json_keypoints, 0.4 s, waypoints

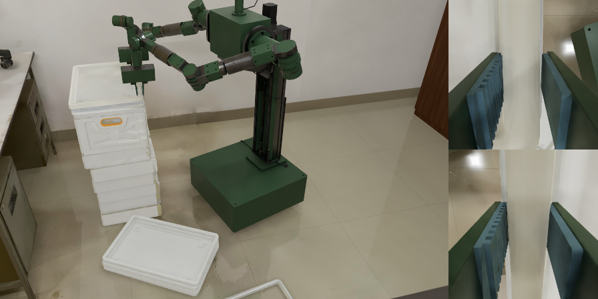R 457 -438 788, 2 0 -100, 96 -28 2, 23. L 526 -202 795, -5 -25 -97, -96 28 -2, 23. Base. Head -8 49. Camera 1105 1530 1666, -43 -70 -56, -85 53 0
{"right": {"points": [454.1, -437.7, 907.6, 436.1, -431.5, 787.2, 477.3, -443.7, 788.1]}, "left": {"points": [532.7, -171.4, 910.8, 505.5, -195.9, 794.5, 546.7, -208.0, 795.3]}, "base": [0.0, 0.0, 0.000], "head": [-0.148, 0.851]}

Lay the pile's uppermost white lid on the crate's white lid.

{"right": {"points": [454.3, -437.5, 901.6, 447.1, -434.7, 781.4, 466.3, -440.5, 781.8]}, "left": {"points": [532.9, -171.3, 904.7, 516.5, -199.2, 788.7, 535.7, -204.8, 789.1]}, "head": [-0.148, 0.849]}
